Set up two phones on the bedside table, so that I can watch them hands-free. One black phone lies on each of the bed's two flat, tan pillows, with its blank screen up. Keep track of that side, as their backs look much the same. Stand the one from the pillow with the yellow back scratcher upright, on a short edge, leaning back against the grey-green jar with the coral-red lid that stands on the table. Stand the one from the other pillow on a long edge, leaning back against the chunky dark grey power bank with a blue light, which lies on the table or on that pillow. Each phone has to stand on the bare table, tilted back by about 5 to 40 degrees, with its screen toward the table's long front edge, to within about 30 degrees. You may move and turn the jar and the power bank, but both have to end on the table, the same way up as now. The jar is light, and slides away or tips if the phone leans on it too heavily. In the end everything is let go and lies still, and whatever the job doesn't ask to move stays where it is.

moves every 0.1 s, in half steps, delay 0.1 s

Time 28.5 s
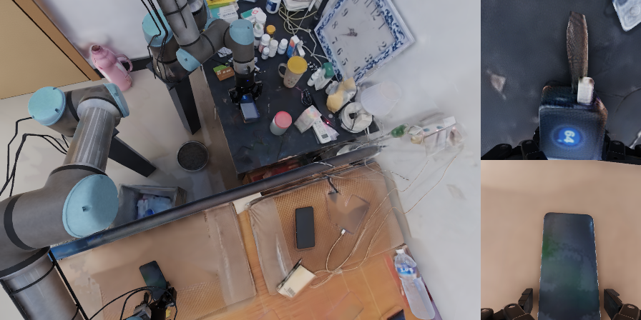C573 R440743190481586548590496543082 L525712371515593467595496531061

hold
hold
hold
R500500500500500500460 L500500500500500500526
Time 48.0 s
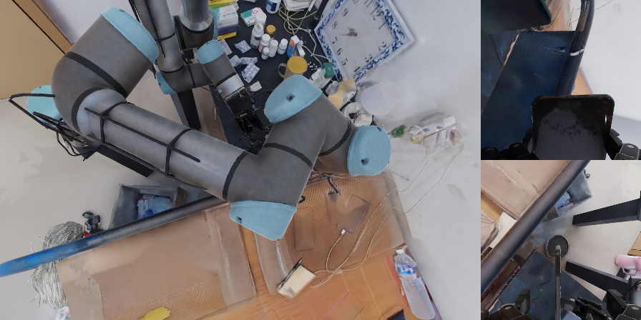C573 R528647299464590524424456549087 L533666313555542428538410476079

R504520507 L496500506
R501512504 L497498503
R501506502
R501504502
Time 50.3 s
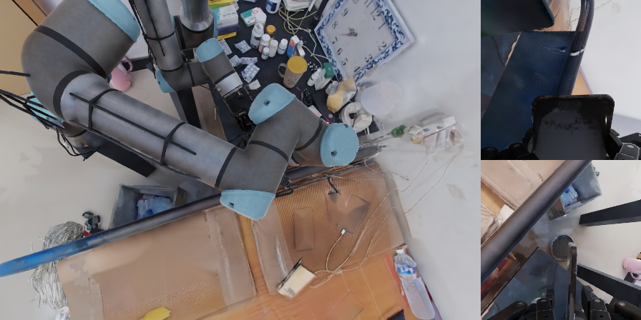C573 R526661303466592522421460547035 L533666314555542427537410476079

hold
hold
R500500500500500500465
R500500500500500500465
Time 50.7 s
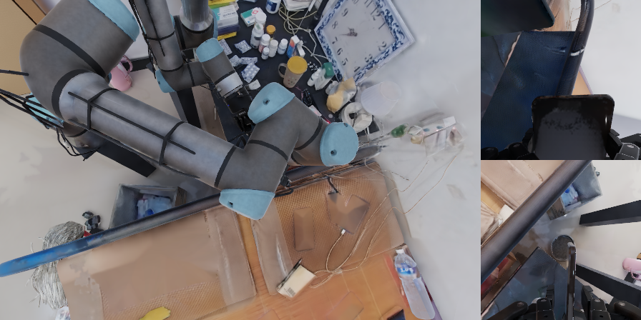C573 R525660303467592522421460547035 L533666314555542427537410476079

R500500500500500500465
R501502502
R501502502500500500480
R499502503500500500490
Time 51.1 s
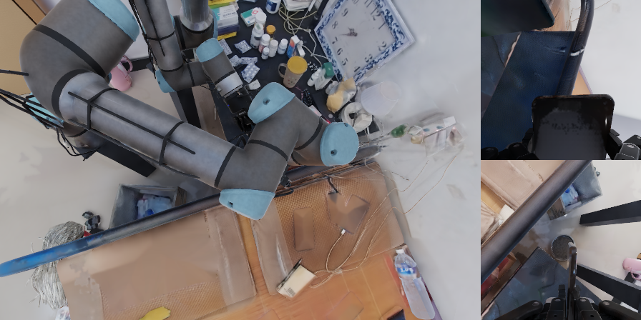C573 R525660303467592522421460547010 L533666314555542427537410476079

R498502501500500500490
R498502501500500500490
R500500500 L500500500500500500514
L500500500500500500509
L498500501500500500509
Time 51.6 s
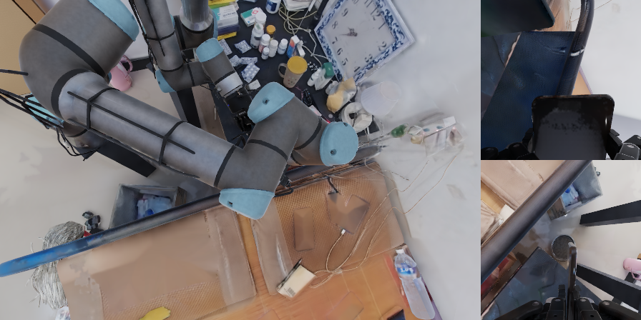C573 R525660303467592522421460547010 L533666314555542427537410476079

L499500503500500500509
L485490519500500500509
L471478539
L486436568500490500500
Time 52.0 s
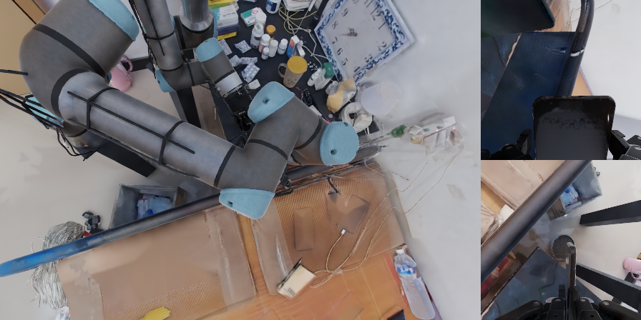C573 R525660304467592522421460547009 L532666315555542427537410477087

L506400590500482500500
R501518515500498500490 L560386607500468500500
R502534531499494498490 L607382617500458500500
R499554568499478492490 L641412637500450500500
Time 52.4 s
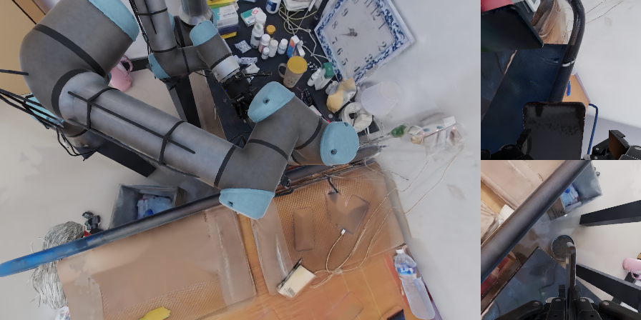C573 R526661304467592522421460546009 L533656324559542431539410479087

R495564601498462488490 L661440652500446500500
R486566631498446482490 L655478675500444500500
R480566652497434478490 L646510690500444500500
R473566662496428474490 L629536704500444500500
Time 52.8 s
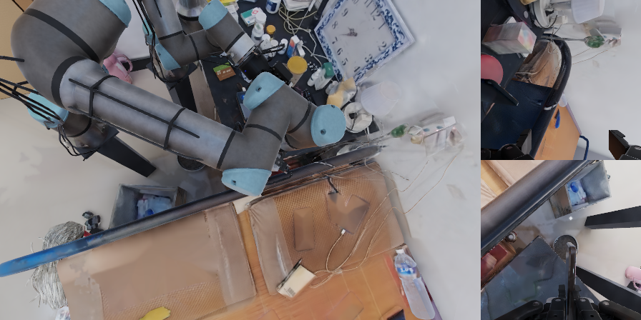C573 R525668314468593517414464535009 L551648342573542446542410488087

R469566670496424474490 L615554713500446500500
R467568670495422472490 L601564720500448500500
R465572671495420472490 L591568721500448500500
R466578662496422474490 L581560705500456500500
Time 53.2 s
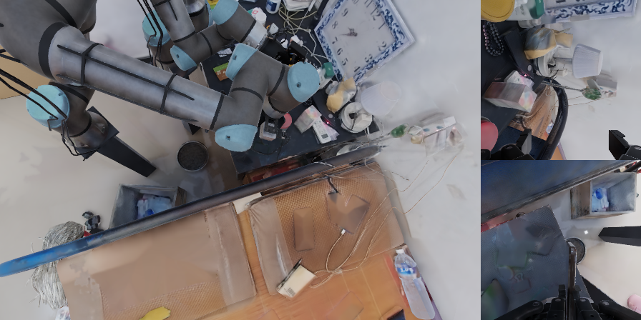C573 R522677335474596507404474507009 L566653367583541464544410498087

R469586657496424474490 L574552688500464500500
R480596626496440480490 L562536652500476500500
R490604598497456484490 L552524622500486500500
R498596564499474490490 L539512580500492500500
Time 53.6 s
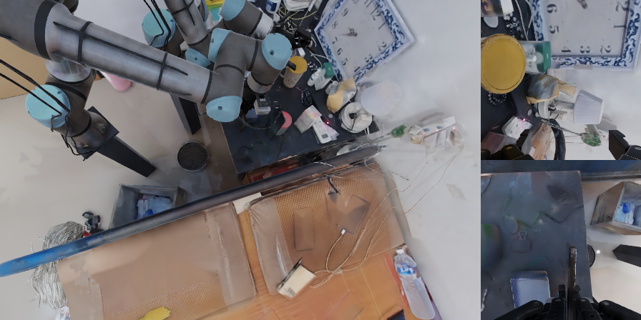C573 R519686351483598499403483480009 L574659388588541477544410505087

R502586537498486494490 L524506549
R502562520499492498490 L515502527
R501540510 L508500512
R499522504 L504500505
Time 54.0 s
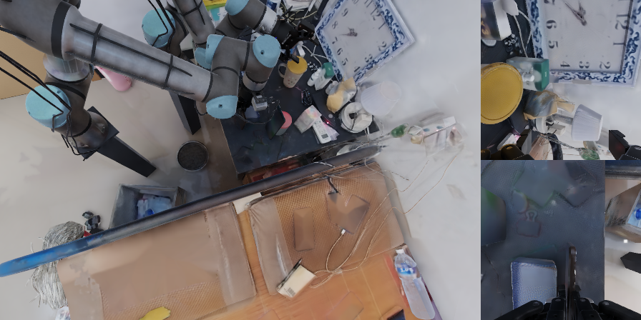C573 R519697359487599497406487470009 L578661397589541480543410506087

R499510503
R498506501
hold
hold
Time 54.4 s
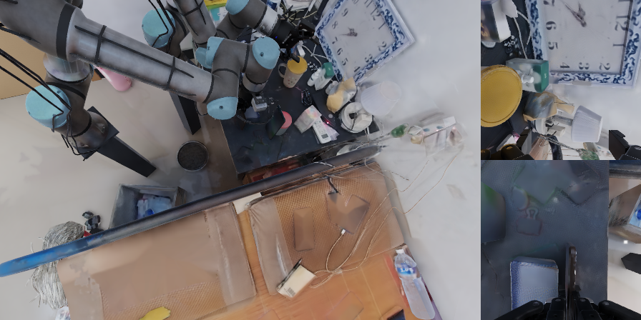C573 R519699359487599496406486469009 L579661398589541480543410506087

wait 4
R503500501
R504500501
R506502500
R507504502
R506504500
R506504500
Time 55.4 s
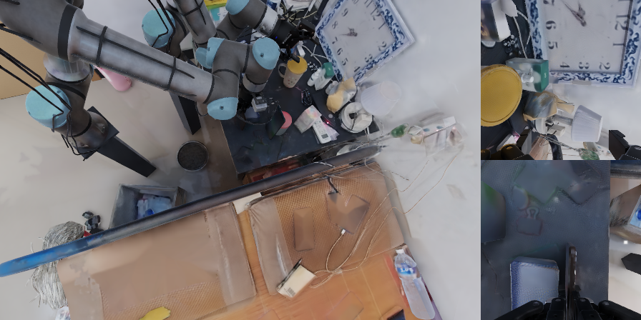C573 R519700359487599496406486469009 L579661398589541480543410506087

R506504500
R507504502
R504504501
R504504501
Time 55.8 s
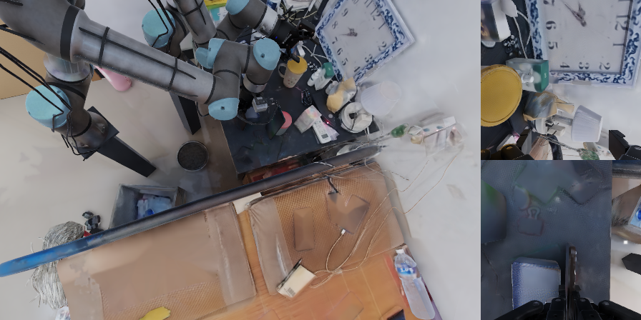C573 R520700359487599496406486469009 L579661398589541480543410506087

R503504501
R503504501
R502504499
R500504500
R500504500
R500500500
hold
R500498500
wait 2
R503498501
R505498503
R507500502
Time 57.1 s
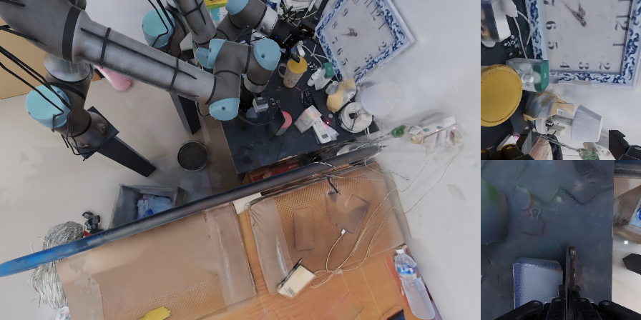C573 R520701360487599496406487469010 L579661398589541480543410506087

R508500504
R508500504
R508500504
R507500502
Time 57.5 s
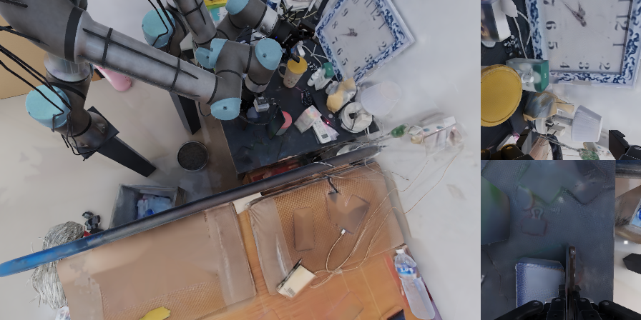C573 R521701360487599496406486469010 L579661398589541480543410506087

R505500503
R504500501
hold
hold
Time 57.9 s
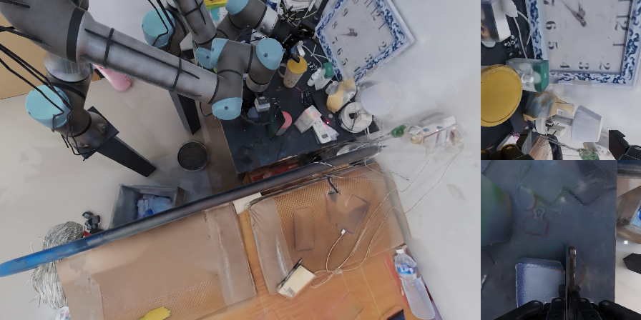C573 R522701360487599496406486469009 L579661398589541480543410506087

hold
hold
hold
R498502501
R498504501
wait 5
R500500500500500500530
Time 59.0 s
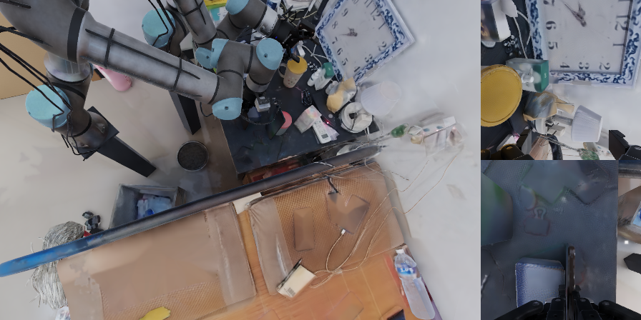C573 R522701360487599496406487469010 L579661398589541480543410506087

R500500500500500500530
R500500500500500500530
R500500500500500500530
R502476499500500500518
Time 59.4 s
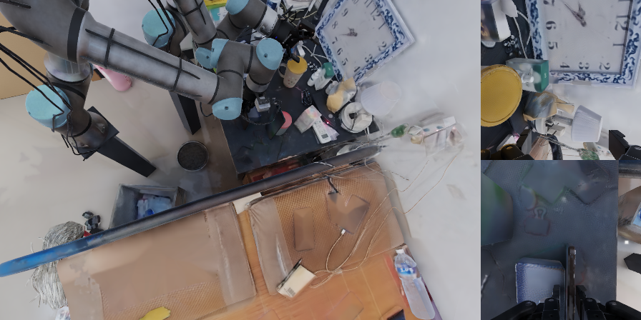C573 R522701360487599496406487469029 L579661398589541480543410506087

R504454501
R509422501
R514394504
R512398505
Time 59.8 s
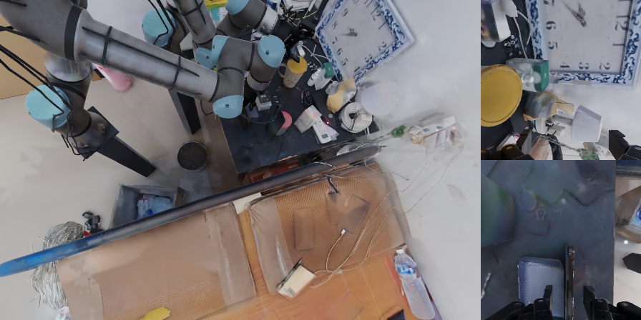C573 R522697360487599496406486469039 L579661398589541480543410506087

R511406503
R507434502
R504456501
R503474501
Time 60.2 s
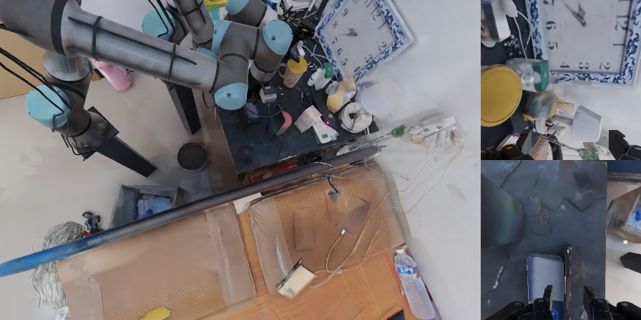C573 R524686361487599496406487469039 L579661398589541480543410506087

R500484500
R500490500
R500494500
hold
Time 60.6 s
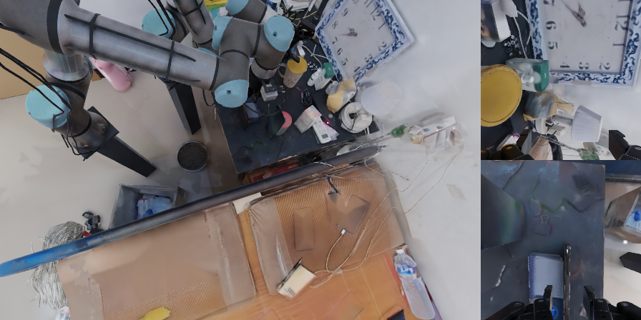C573 R524684361487599496406487469039 L579661398589541480543410506087

hold
hold
hold
hold
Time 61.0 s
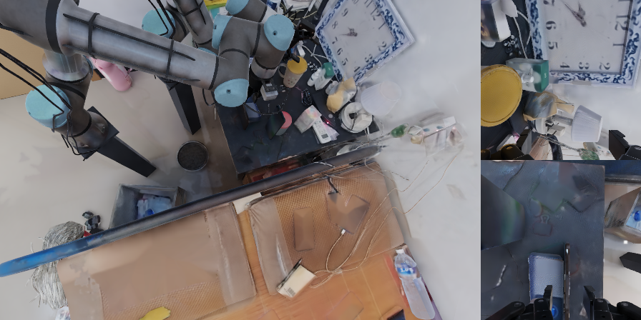C573 R524683361487599496406487469039 L579661398589541480543410506087

hold
hold
hold
hold
